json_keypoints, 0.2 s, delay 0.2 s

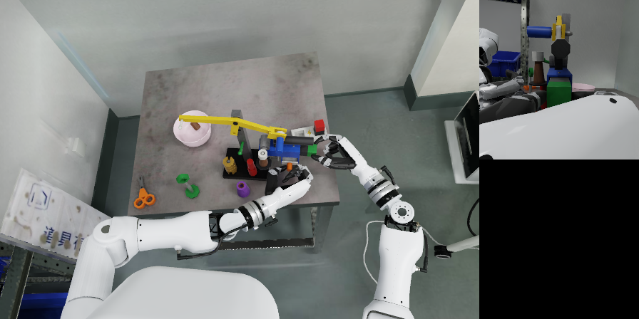R 558 -158 107, 4 96 29, 100 -6 6, 24, tips -39 127 189, -45 170 207, -50 121 152, -70 125 143, -91 130 136. L 534 -96 50, 94 0 -34, -7 -98 -21, 13, tips 22 104 201, 22 153 212, 33 118 159, 55 122 155, 77 127 151. Camera 123 -129 908, 44 18 -88, 9 -98 -15
{"right": {"points": [553.8, -272.8, 71.5, 536.5, -156.9, 105.3, 580.3, -159.5, 107.9], "thumb": [-38.7, 127.0, 188.8], "index": [-45.0, 170.0, 207.5], "middle": [-50.0, 121.4, 151.9], "ring": [-70.3, 125.1, 143.3], "little": [-91.0, 130.4, 135.8]}, "left": {"points": [421.1, -96.3, 90.9, 532.8, -112.2, 47.0, 535.2, -79.9, 53.9], "thumb": [21.9, 103.7, 200.8], "index": [22.3, 153.4, 211.9], "middle": [33.0, 118.1, 159.2], "ring": [54.8, 121.7, 154.6], "little": [76.7, 126.8, 151.0]}}

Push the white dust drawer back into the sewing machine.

{"right": {"points": [554.8, -264.2, 72.1, 548.5, -149.1, 106.8, 568.5, -150.1, 108.0], "thumb": [-38.8, 126.7, 188.8]}, "left": {"points": [421.9, -97.2, 91.6, 534.2, -106.9, 49.4, 535.7, -87.4, 53.5], "thumb": [21.8, 103.6, 200.8]}}
